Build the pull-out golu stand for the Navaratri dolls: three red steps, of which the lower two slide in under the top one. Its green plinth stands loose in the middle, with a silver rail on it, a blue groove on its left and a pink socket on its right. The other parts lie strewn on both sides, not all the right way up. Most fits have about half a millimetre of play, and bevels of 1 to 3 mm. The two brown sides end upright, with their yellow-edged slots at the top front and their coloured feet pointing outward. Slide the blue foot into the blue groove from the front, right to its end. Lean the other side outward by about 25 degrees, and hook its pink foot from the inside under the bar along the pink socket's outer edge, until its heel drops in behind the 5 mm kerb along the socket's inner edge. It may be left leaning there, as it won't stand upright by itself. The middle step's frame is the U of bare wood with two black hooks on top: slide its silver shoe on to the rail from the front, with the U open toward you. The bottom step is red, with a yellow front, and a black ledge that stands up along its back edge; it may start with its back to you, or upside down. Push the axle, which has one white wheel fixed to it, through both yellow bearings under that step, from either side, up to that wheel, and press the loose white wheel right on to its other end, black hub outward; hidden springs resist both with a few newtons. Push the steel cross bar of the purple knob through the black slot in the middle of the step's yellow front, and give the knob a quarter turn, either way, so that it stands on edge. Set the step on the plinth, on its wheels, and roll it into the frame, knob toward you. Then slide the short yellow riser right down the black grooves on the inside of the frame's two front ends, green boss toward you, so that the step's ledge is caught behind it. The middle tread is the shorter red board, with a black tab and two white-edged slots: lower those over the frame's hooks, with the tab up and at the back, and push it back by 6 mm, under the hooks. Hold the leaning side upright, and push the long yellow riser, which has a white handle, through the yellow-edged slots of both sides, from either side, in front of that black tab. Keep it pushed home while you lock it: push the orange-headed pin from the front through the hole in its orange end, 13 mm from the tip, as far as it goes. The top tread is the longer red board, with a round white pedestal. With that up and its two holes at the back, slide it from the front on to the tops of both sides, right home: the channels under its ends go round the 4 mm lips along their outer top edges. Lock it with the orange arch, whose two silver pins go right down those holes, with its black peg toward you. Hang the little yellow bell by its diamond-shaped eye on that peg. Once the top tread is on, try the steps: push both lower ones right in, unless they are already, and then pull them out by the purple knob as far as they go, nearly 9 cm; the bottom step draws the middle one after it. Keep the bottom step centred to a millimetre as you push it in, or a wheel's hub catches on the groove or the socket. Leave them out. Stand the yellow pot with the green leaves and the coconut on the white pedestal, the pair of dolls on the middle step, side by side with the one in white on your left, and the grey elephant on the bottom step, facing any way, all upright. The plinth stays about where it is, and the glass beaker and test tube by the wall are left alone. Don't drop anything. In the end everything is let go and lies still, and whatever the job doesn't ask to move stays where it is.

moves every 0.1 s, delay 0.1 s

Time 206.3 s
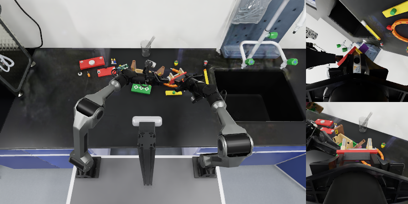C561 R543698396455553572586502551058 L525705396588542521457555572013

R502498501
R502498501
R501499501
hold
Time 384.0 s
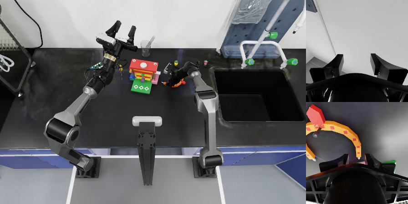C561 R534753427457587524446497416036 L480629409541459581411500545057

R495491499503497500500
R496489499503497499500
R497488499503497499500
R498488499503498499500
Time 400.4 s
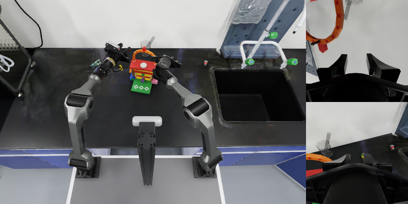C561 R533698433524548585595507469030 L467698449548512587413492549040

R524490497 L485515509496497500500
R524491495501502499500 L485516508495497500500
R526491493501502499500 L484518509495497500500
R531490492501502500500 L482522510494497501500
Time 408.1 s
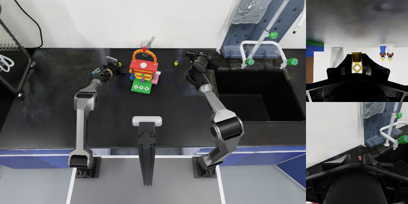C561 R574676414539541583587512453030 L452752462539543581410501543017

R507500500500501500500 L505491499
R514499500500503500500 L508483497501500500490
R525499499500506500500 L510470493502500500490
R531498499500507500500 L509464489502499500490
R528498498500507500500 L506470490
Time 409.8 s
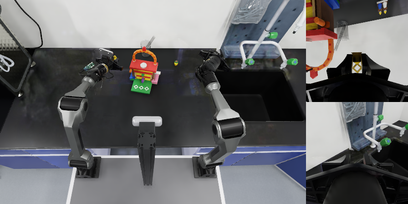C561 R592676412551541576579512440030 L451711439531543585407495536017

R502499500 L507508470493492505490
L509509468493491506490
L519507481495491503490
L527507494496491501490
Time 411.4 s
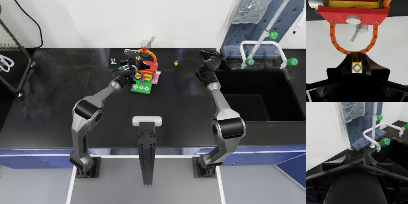C561 R592675412551541576579512440030 L488702431521542588402505520017

L510523509499498506490
L506522511499498506490
L501520513499498506490
L498518514499498507490
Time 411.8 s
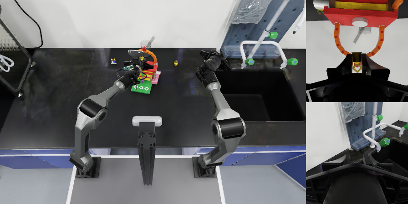C561 R592675412551541576579512440030 L493704433520542588402506519017

L497517512499499508490
L495516512499499508490
L494516513499499508490
L494515514500499507490
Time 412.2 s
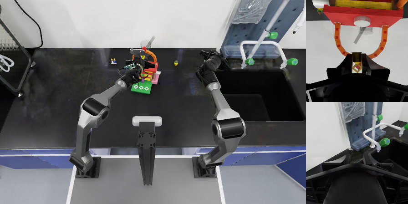C561 R592675412551541576579512440030 L494705436521543588402506520017

L494515512500499507490
L493515509499499507490
L493515507499499507490
L492514506499499507490
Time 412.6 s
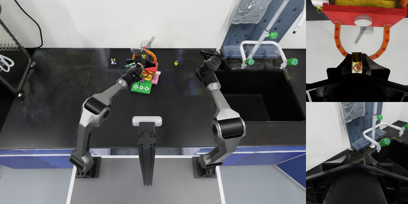C561 R592675412551541576579512440030 L495705437521543588402506520017

L492514506500499507490
L493514506500499507490
L494512505500499506490
L496507503500499504490
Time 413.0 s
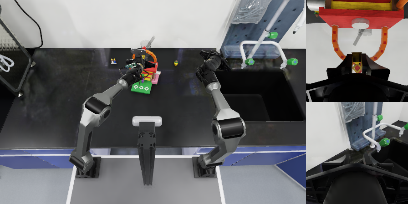C561 R592675412551541576579512440030 L493708438518545588402502519017

L498501502
L499498501
L500498500
hold
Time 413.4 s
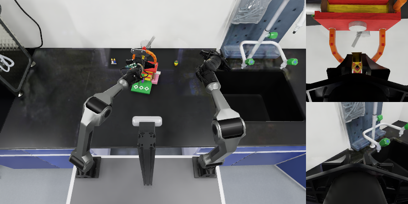C561 R592675412551541576579512440030 L493709439517544588402500519017

hold
L500500501
L500499503
L501499505
L501500506
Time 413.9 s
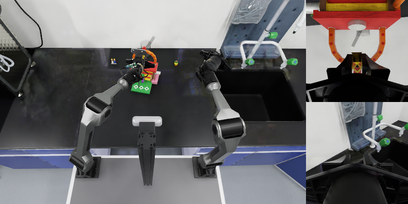C561 R592675412551541576579512440030 L493708440517544588402499519017

L501501504
L501502501
hold
hold
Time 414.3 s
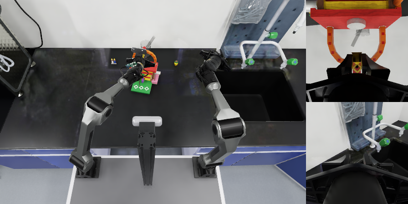C561 R592675412551541576579512440030 L493708441516544588402498519017

hold
L503500501500501498490
L504499504501502498490
L503499505
L502500505500501498490
L502499504
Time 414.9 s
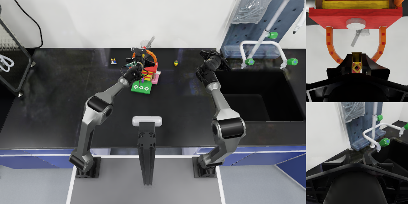C561 R592675412551541576579512440030 L493708442517544588402499519017

L503499504
L503500506
L503500507
L502500507
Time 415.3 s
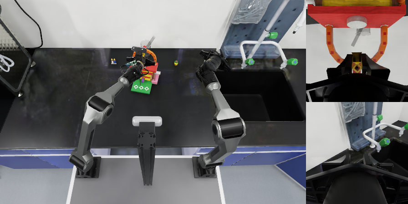C561 R592675412551541576579512440030 L494708443517544588402500519017

L501500507
L501500505
L501500502
L502498500
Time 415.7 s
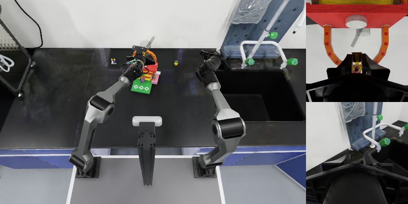C561 R592675412551541576579512440030 L494709445517545588402500519017

L502497500
L502498500
L502497500
L502497500
L502498500
L501498500
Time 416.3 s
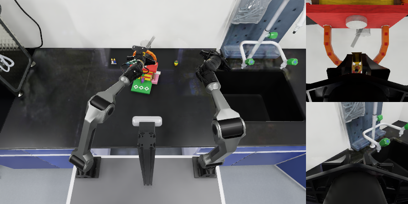C561 R592675412551541576579512440030 L494709445517545588402500519017

L501498500
L501498500
L501498500
L501498500
hold
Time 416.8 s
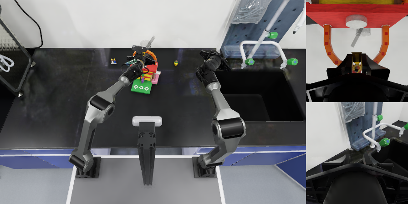C561 R592675412551541576579512440030 L494709445517544588402500519017

L505502498
L509506497500502501490
L504504499500501500490
L500502500500500501490
L499503500499499501520
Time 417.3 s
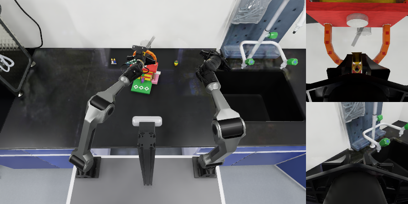C561 R592675412551541576579512440030 L494709446518544588402501519017

L499503500499499501520
L499503500499499501515
L499504500
L498504500
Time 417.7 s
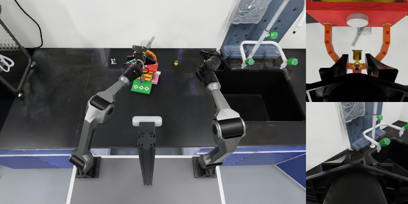C561 R592675412551541576579512440030 L494708446518544588402501520035

L498504500
L499504500
L500498494500500500500
L501491487
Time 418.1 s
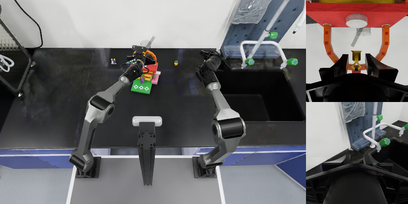C561 R592675412551541576579512440030 L494709446517544588402501519035

L501491485
L501491486
L499494488
L498497489500500501500
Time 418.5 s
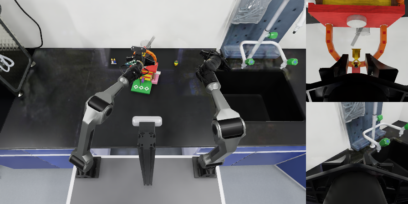C561 R592675412551541576579512440030 L492707442516545588402501518035

L500498492
L502497494
L502498496
L502498496
